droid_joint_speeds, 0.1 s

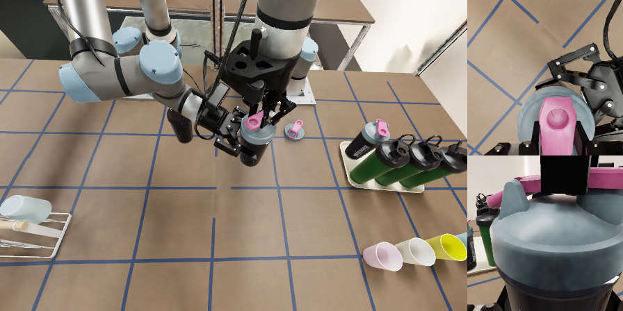R joints 106 -71 94 0 43 -198, 519 115 261, 40 88 -26, 91 -42 0, 77. L joints -105 -101 -75 -95 91 33, 521 101 363, 1 0 -100, -75 -66 -1, 33. Camera 819 15 709, -50 7 -86, 2 100 6

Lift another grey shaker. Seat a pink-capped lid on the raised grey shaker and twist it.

[0.00, 0.00, 0.00, 0.00, 0.00, 0.00, 0.59, 0.00, 0.00, -0.03, 0.02, 0.00, 0.00, 1.00]
